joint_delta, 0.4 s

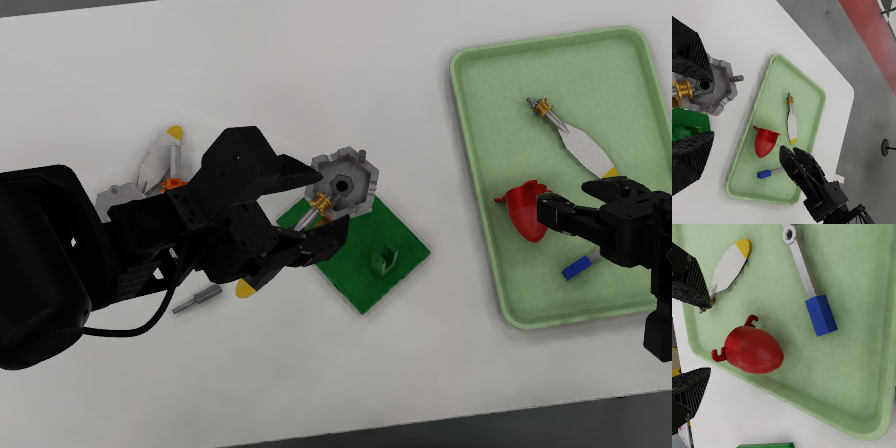R joints -11 -68 34 -116 88 -31 24, 462 -244 87, 59 31 -75, -21 95 22, 56. L joints -82 63 -90 -127 83 38 1, 428 34 236, 33 -68 -65, -89 -45 2, 47. Camera 151 55 1082, 28 -3 -96, -10 -99 0

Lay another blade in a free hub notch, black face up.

R294581573679711317238472 L562512488617413327257502
